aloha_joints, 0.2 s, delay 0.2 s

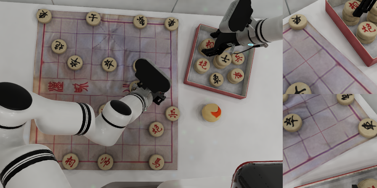R joints 60 96 -127 -43 -99 -58 141, 457 -107 60, 18 32 -93, 87 -50 0, 57. L joints -51 -84 -6 -99 -6 32 98, 317 70 30, 35 -35 -87, -71 -71 0, 52. Camera 153 209 870, 17 -11 -98, -1 -99 11
[-0.883, -1.471, -0.101, -1.733, -0.101, 0.561, 1.719, 0.84, 1.055, 1.673, -2.212, -0.758, -1.732, -1.010, 2.465, 0.91]

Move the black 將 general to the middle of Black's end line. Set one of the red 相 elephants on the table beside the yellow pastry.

[-0.867, -1.505, -0.100, -1.683, -0.083, 0.537, 1.720, 0.83, 1.059, 1.701, -2.209, -0.708, -1.728, -0.991, 2.431, 0.93]
